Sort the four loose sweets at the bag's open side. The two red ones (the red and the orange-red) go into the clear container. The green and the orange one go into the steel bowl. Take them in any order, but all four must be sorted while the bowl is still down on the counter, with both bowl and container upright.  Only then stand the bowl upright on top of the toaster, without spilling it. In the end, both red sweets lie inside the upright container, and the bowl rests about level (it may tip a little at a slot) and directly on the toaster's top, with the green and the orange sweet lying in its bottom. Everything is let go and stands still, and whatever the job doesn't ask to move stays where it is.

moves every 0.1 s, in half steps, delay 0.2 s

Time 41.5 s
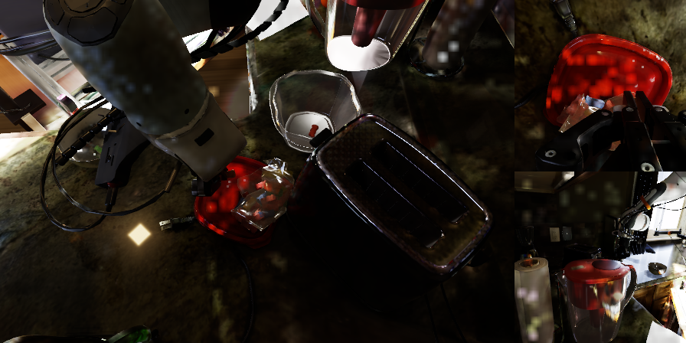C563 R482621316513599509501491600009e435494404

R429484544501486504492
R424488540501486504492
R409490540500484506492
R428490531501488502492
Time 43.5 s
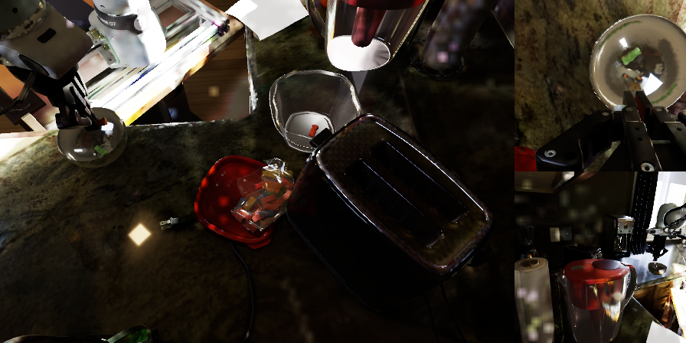C563 R427617337499600501472499596009e400495437

R478562510
R482570503
R482566497
R483558493
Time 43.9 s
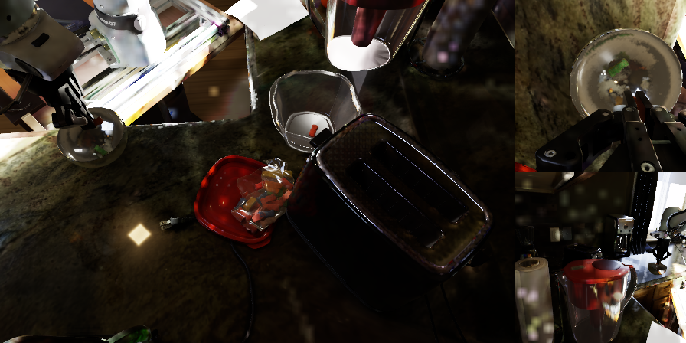C563 R425624340501600501472499596009e400495437

R482550491
R482540489
R482534489
R484530489
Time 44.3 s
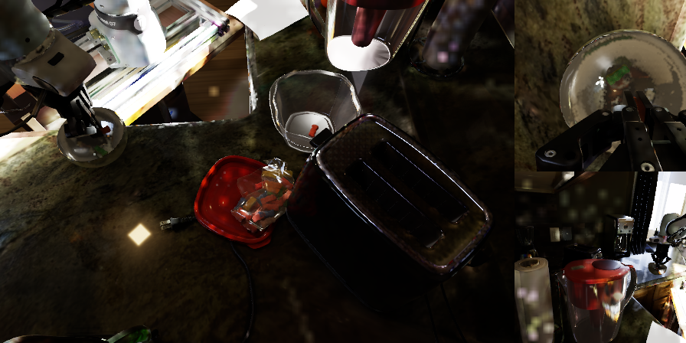C563 R425631340501600501472499596009e402494431

R486528492
R486528492
R486526492
R486520492
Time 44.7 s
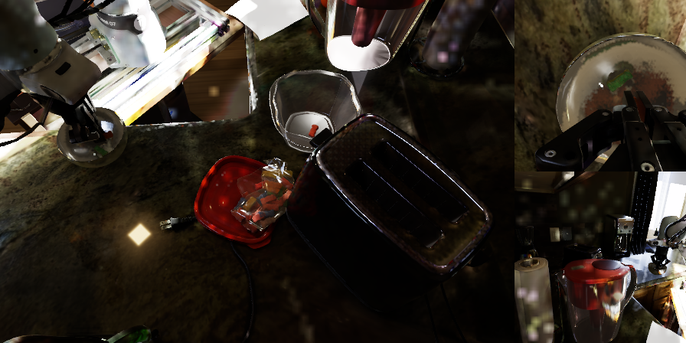C563 R425634340500600501471499596009e404493427

R486514492
R486510490502502499515
R488508490502502499515
R488506490502502501514
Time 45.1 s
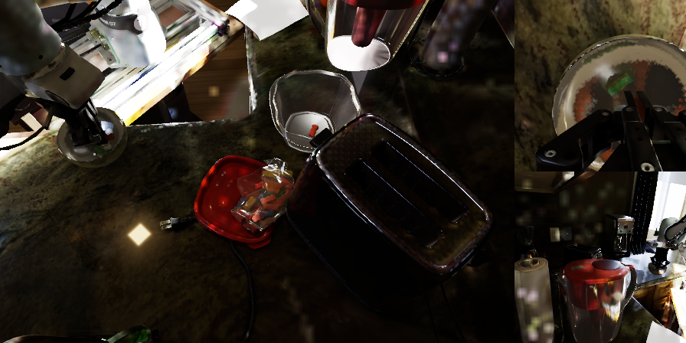C563 R425636340500600502471498596009e406493425

R490502491502502501505
R493498490
R496498493
R499498496
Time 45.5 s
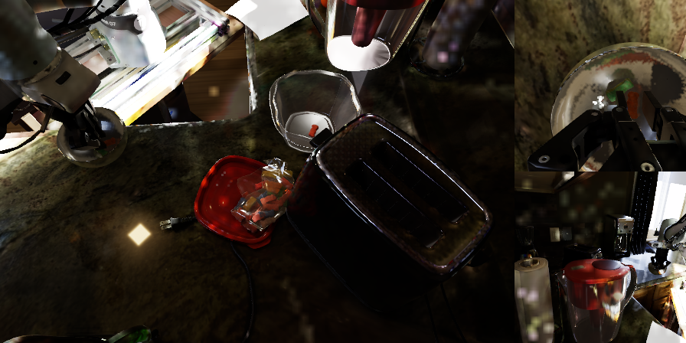C563 R423637340501600502472498596023e406493423

hold
hold
R501498504
R501498504
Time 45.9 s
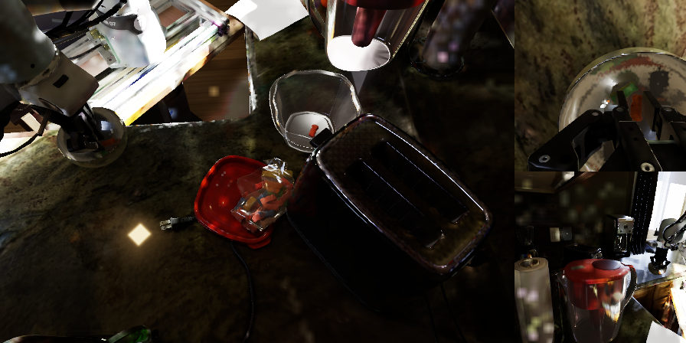C563 R423637339500600503472498596023e407493422

R501498504
R501498504
R501498504
R501498504
R501498504
R501498504
R501498504
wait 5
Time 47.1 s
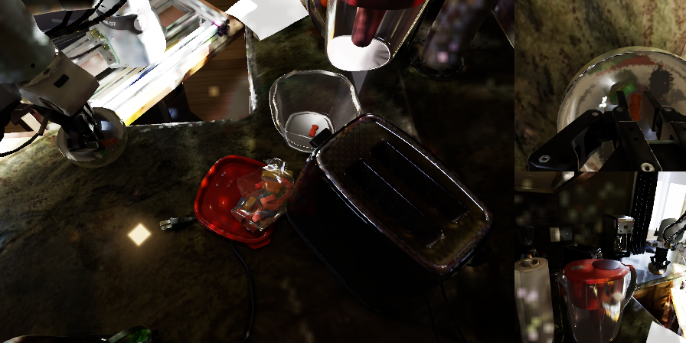C563 R423637339500600503472497596023e407493423

hold
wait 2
R498468499
R498436499
R502398492
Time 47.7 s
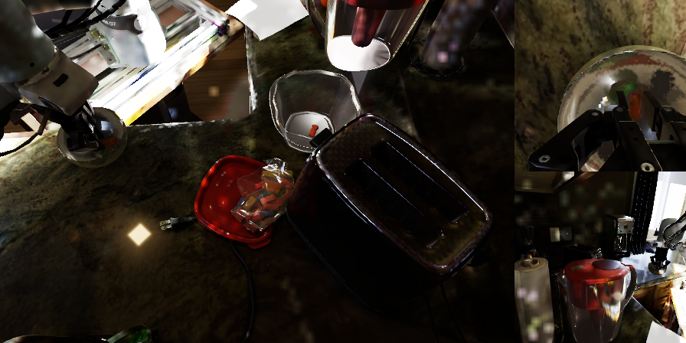C563 R423636339500600503472497596023e405493425

R504372485
R527390470
R550418458494500500500
R569450449494498500500
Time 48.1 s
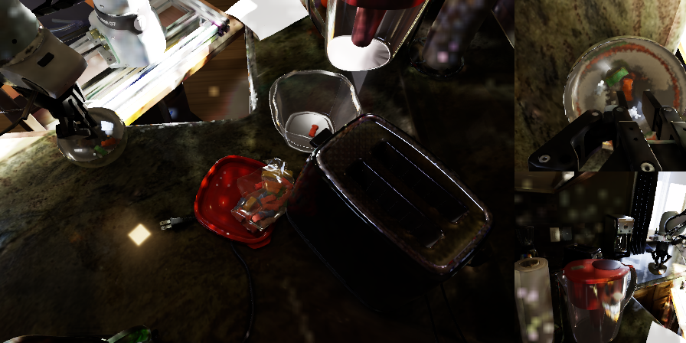C563 R424622339501600504472497596023e401494433

R583476443
R589490438500498500500
R588498432499500502500
R568504438
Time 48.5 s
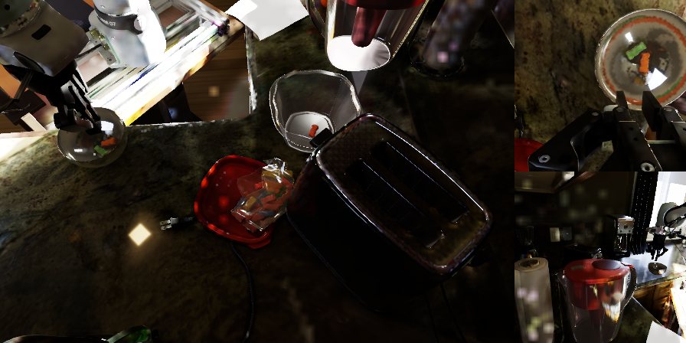C563 R435615333503600500471501596023e400495435

R571506433497500503500
R576506430496500501500
R586506425494500500500
R573506434
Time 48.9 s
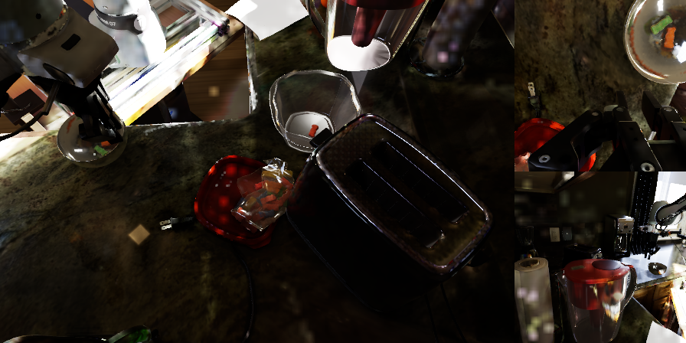C563 R444614327504600500471501596023e404493427

R577510437493500502500
R584512439493500502500
R595514438494500500500
R583514445
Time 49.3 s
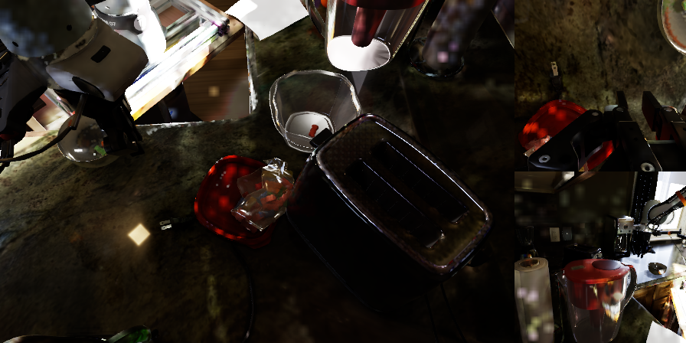C563 R454613321505600498470503595023e410492420

R585518450493500502500
R591522453493500502500
R602524459494500500500
R588524463
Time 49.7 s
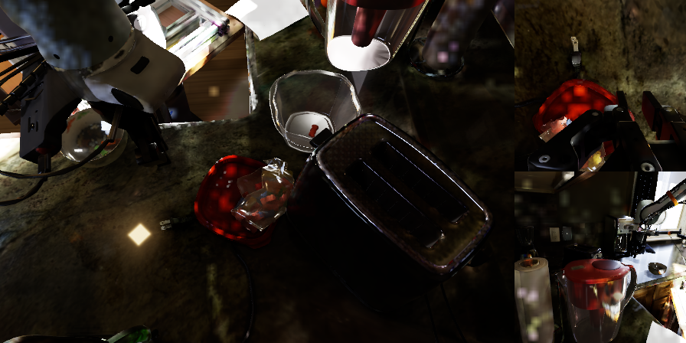C563 R466614317506600497470505595023e418492414

R590528470
R595530475495502503500
R602532479495502503500
R589530480495502503500
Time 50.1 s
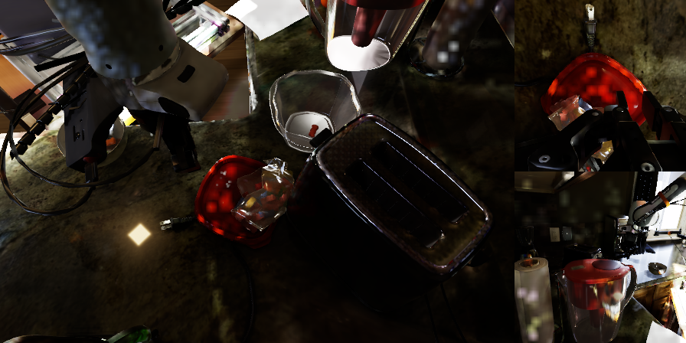C563 R477615316507600497470505595023e425492410

R582532484
R570532487
R563530489
R557526489
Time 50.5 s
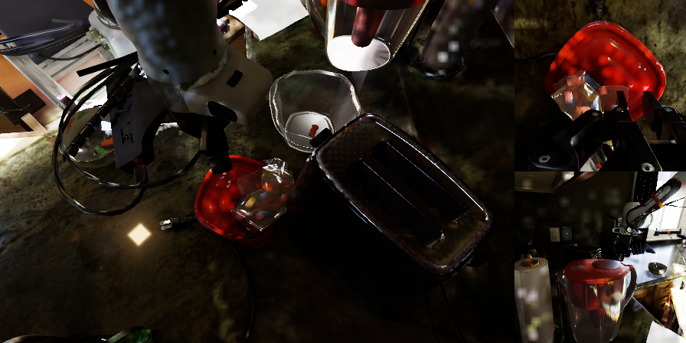C563 R488618317506600497470505595023e431493408

R553524490
R547522489
R543522488
R541522487
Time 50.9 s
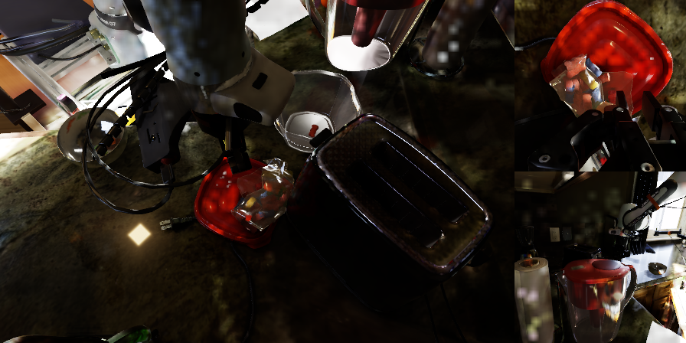C563 R493619318506600497470505595023e435493407

R539522488
R541522489
R537520488
R531518486
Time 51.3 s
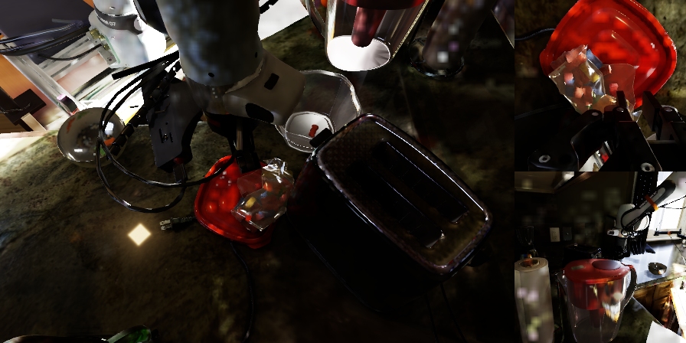C563 R496620318506600497470505595023e436494406

R527516485
R523516486
R523516486
R520516489
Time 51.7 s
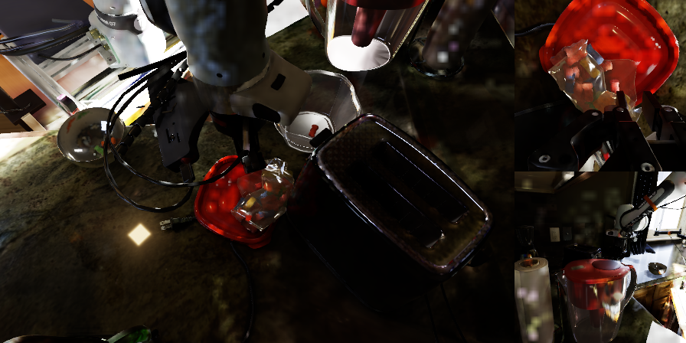C563 R497621318506600496470505595023e438494406

R513512491
R508506494
hold
hold
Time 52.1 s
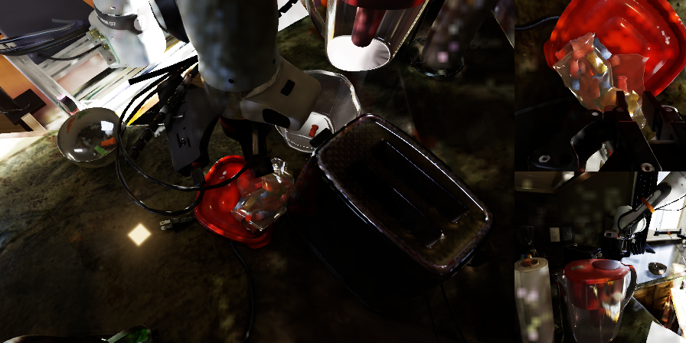C563 R500623317505600495470507595023e440495405

R498496501
R495496503
R495496503
R495496503
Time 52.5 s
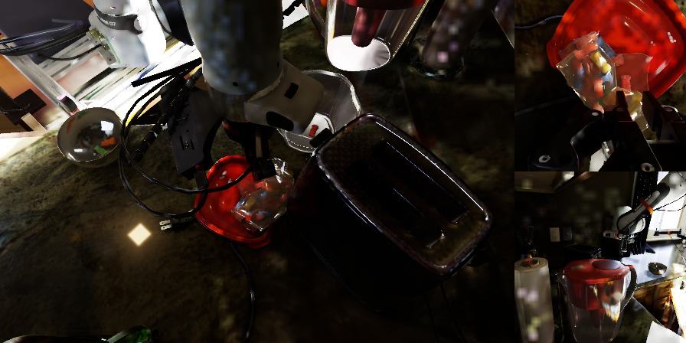C563 R500623316505600494471507595023e441495404

R495496503
R494496505
R496496505
R496498505
R496498505
R496500505
R496502507
R496502505
R496502505
hold
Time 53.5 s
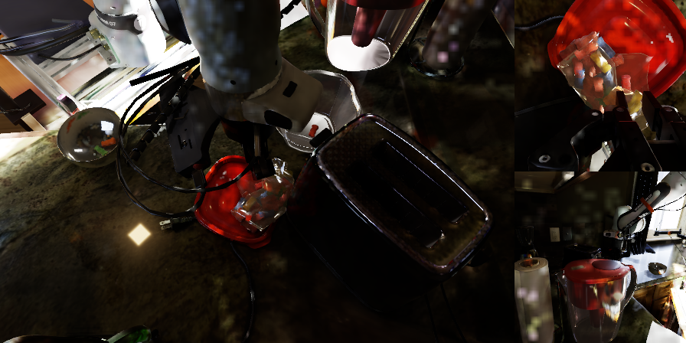C563 R500622316506600494471507595023e441495405

hold
hold
hold
hold
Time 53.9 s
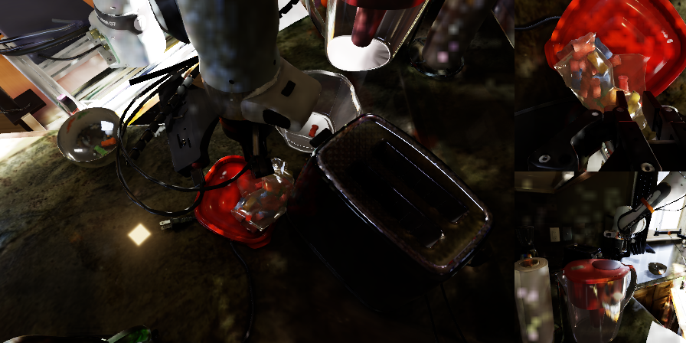C563 R500623317506600495470507595023e441495404

R501518498499494502500
R503536497499488502500
R506552495499486502500
R509562490500488500500
R510556486498492499500
R509552484496494501500
R509544482
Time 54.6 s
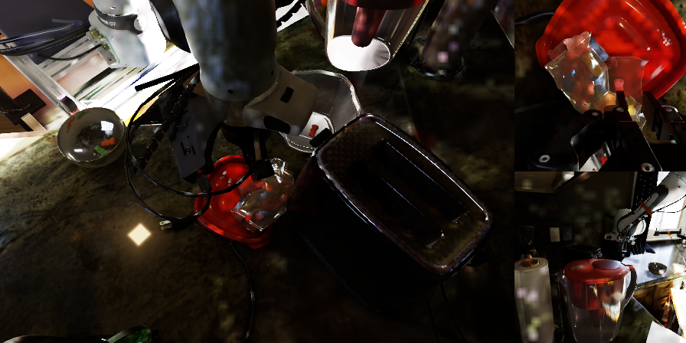C563 R499628318506600497465505594023e443496403

R511538484
R511534484
R509530484
R509530484
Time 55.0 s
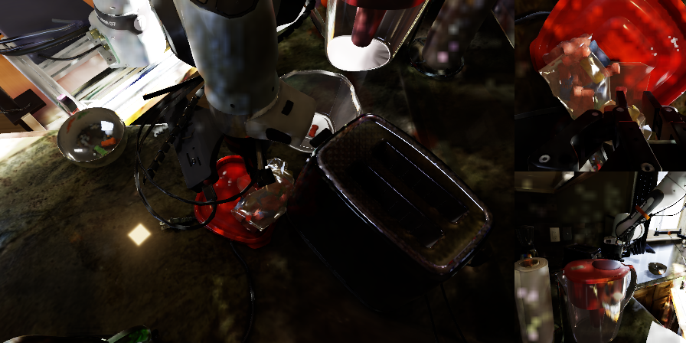C563 R499633318505600496464506593023e447498402

R509530484
R510526486
R510524486
R510520486
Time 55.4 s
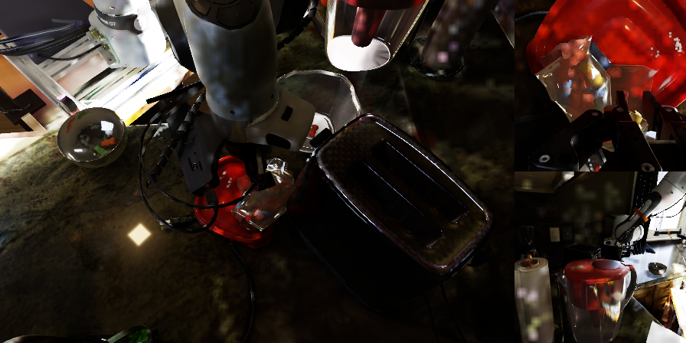C563 R499635318505600496464506593023e448498401

R508516486
R509514484
R509512484
R508512486
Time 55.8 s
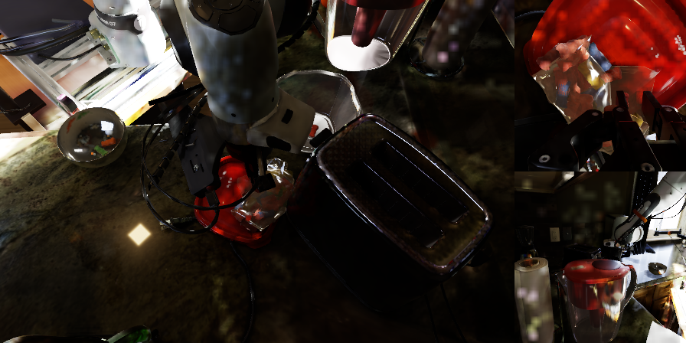C563 R499636318505600496464506593023e449499400

R510512486
R508512488
R507510490500500500478
R505504491500500500478
R504500493500500500481
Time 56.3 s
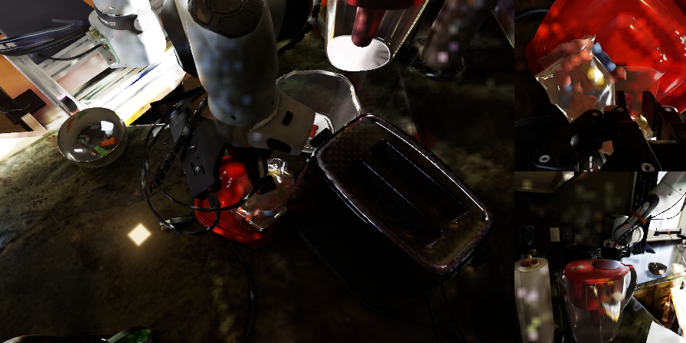C563 R500637317505600495464507593020e450499400

R501498496500500500490
R500500500500500500493
R499500502500500500494
R499500502500500500494
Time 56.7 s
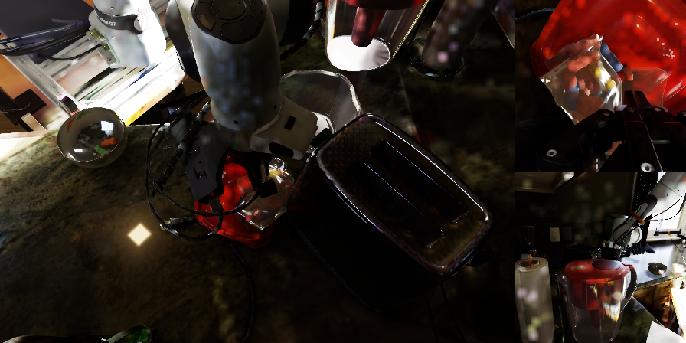C563 R501638316506600494464507593007e451500399

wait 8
R492488500
R482476497
R484438504
R488402513502500501495
R494370544503502503495
R496350570505502504495
R496370593505504504495
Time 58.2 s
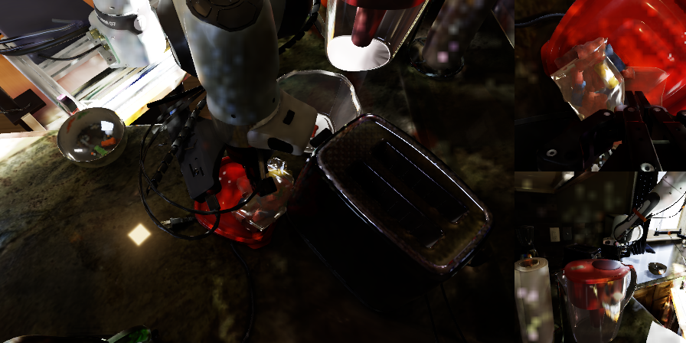C563 R500630315505600494463508592006e445497402

R490400607506504502495
R484430614506504502495
R479458594503504503495
R492470591503504505495
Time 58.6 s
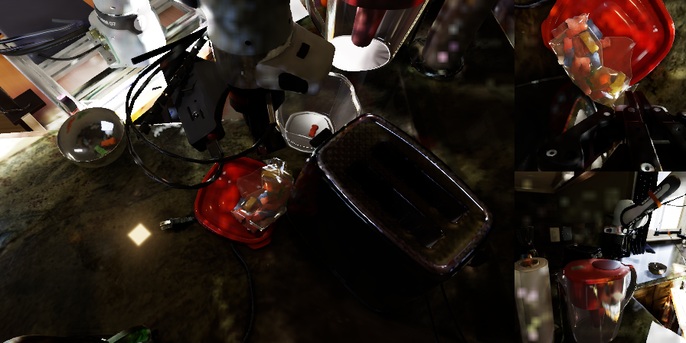C563 R502613326505600495463506593006e433493410

R504476593503504505495
R517476601503504505495
R510480580503502505495
R526490560501502504495
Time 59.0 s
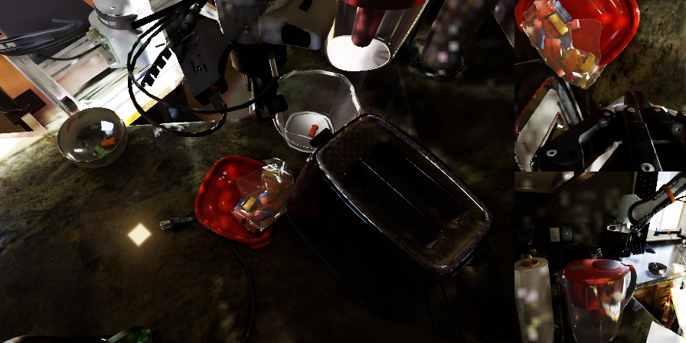C563 R504609337504600496463505593006e425491415

R542500541501504504495
R556508535502504507495
R555508526502504507495
R558510515502506507495
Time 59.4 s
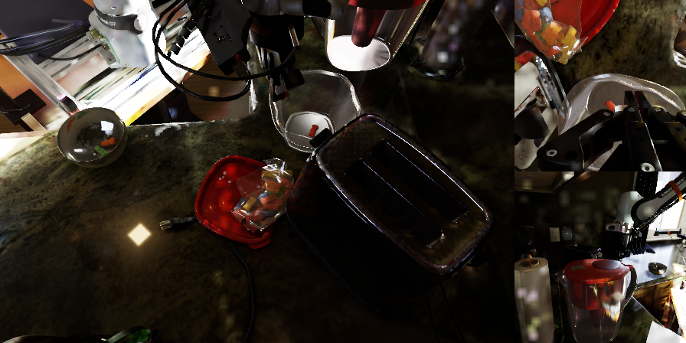C563 R511609345504600497462505592006e425491416

R554510507503506505495
R551510504503506505495
R545508503501506504495
R539506503501506504495
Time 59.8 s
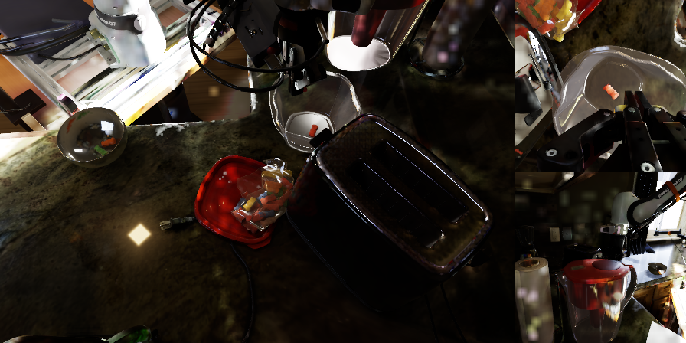C563 R519610348503600497462504592006e430492415

R532504503501506502495
R529504502
R525502501
R525502501
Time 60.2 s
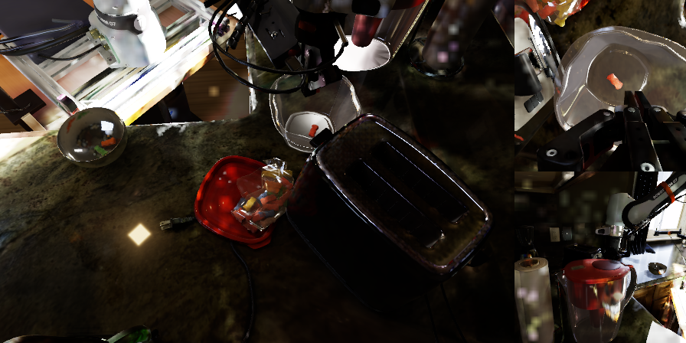C563 R523611348503600497462504593006e435492414

R524502503
R520502504
R514500502
R510500501
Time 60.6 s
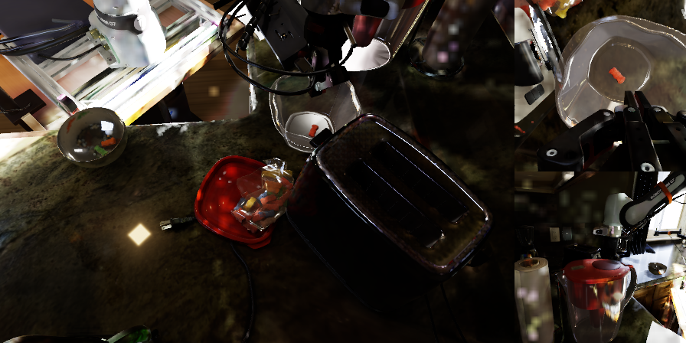C563 R526612349503600497462504593006e437493413

R506498500
R506498500
R506498500
R504498501
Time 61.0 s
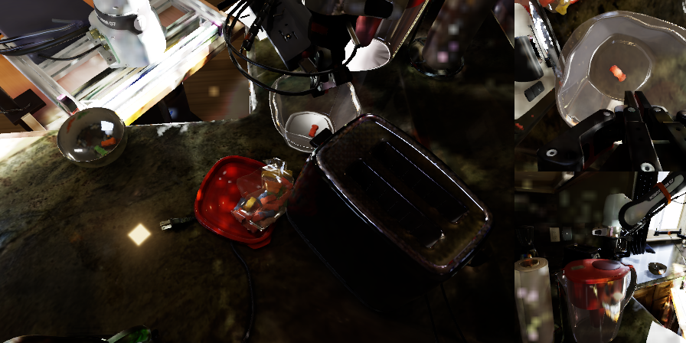C563 R526612349503600497463504593006e437493413

hold
hold
R496500499
R496498499
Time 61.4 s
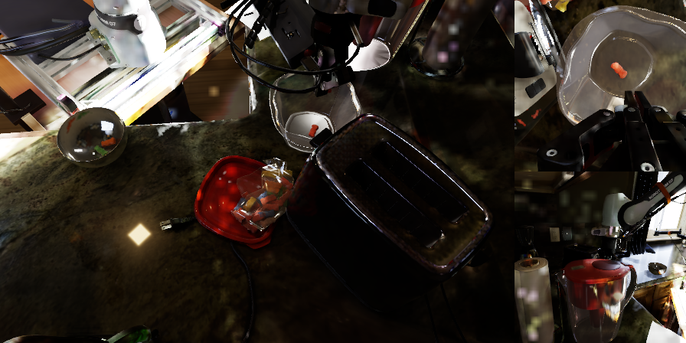C563 R528612349503600497465504593006e438493413

R496498501
hold
hold
hold
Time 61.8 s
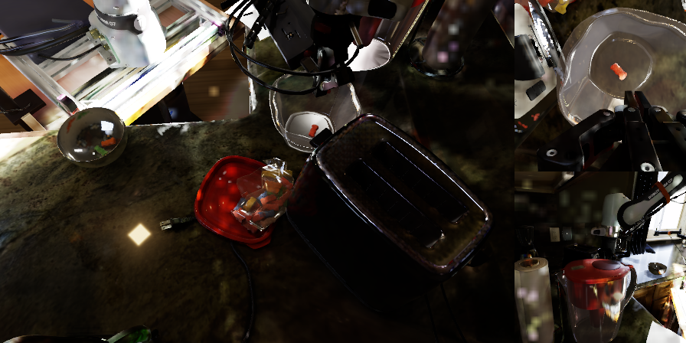C563 R527612349502600498465503594006e439493412

hold
R498522499
R498544499
R499568498
R501586496
R504592495
R504586495
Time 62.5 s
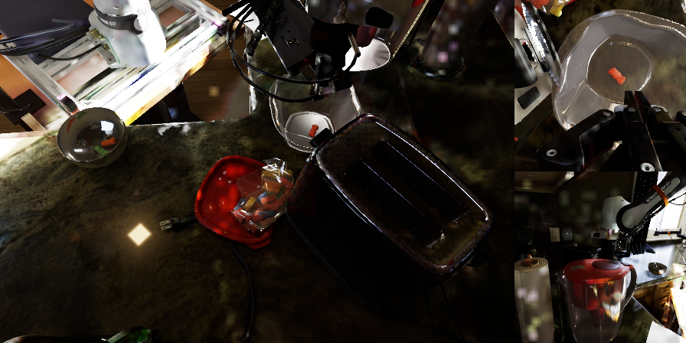C563 R527618349500600498465501594006e442494411

R501572496497496495495
R501548496497496495495
R501536496498496493495
R502530499498496493495
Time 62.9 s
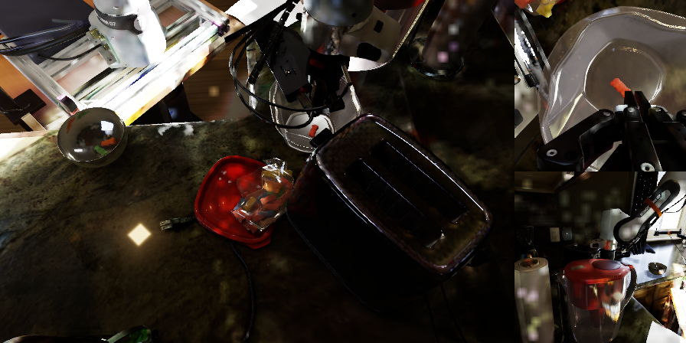C563 R527629349499600498466501594006e448496409

R502528499498496493495
R501530498498496493495
R500530500498496493495
R500530500498496493495
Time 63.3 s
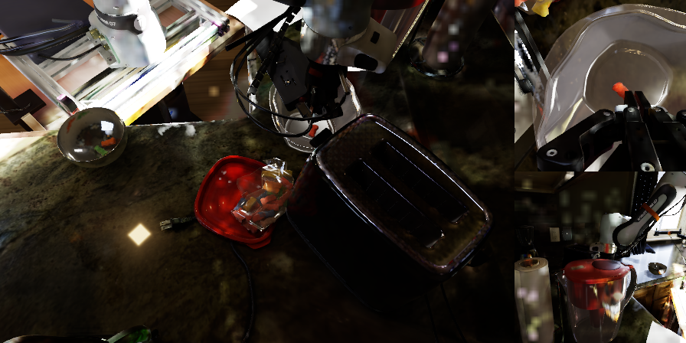C563 R527632348499600498466501594006e451497408

R500528500497498495495
R500524500497498495495
R500518500497498495495
R502512501498498493495
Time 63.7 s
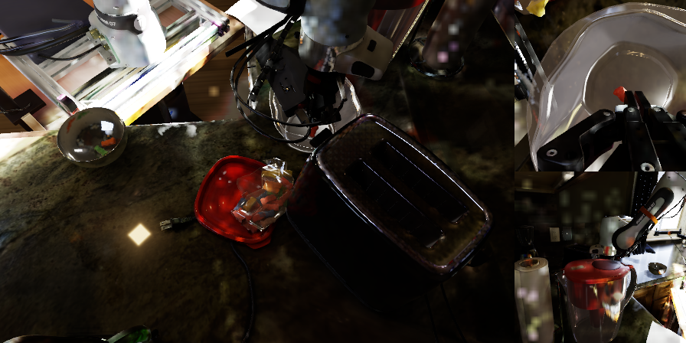C563 R527635348499600498466501594006e452498407

R502508501498498493520
R502508501498496493520
R502508501498496493519
R498506501499496496510
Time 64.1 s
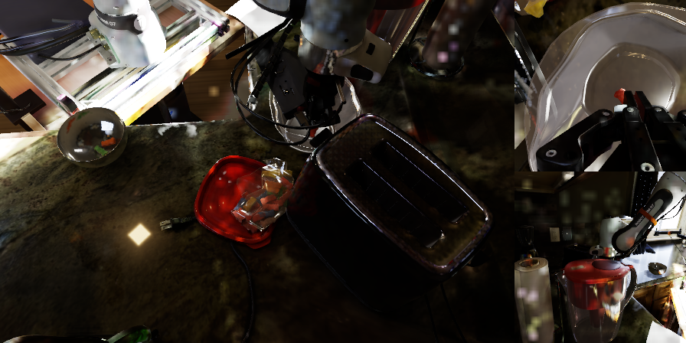C563 R527636348500600498466502594017e453498407

R496504501
R496502499
hold
hold
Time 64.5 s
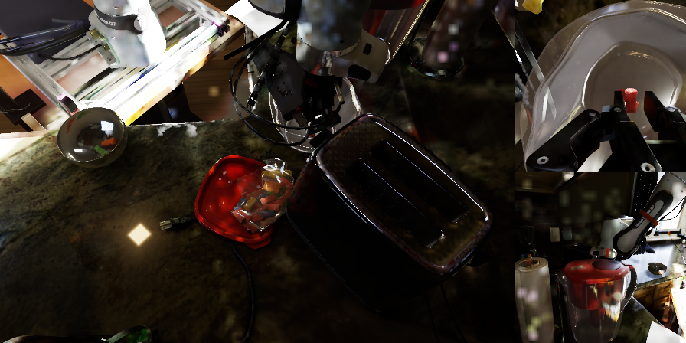C563 R527637348501600497464503593027e453498407

hold
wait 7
R499464502
R499430504
R496394505
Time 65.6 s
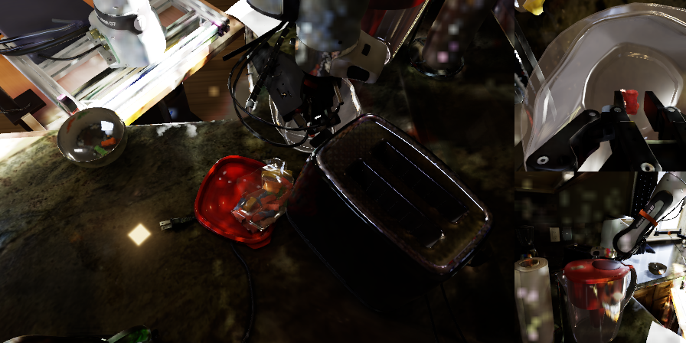C563 R527636348502600497464503593027e451498407

R492368506
R471364500501502504512
R448368491499504504512
R420408483500506506509
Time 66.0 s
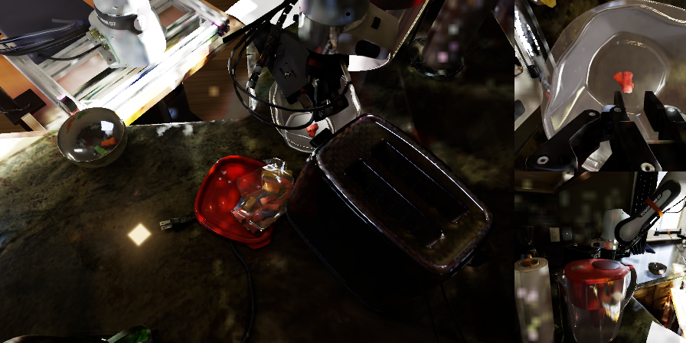C563 R528621349504600498463503593029e443495410

R400444477500506506500
R388474478500506508500
R406492485500502508500
R406496487500500506500
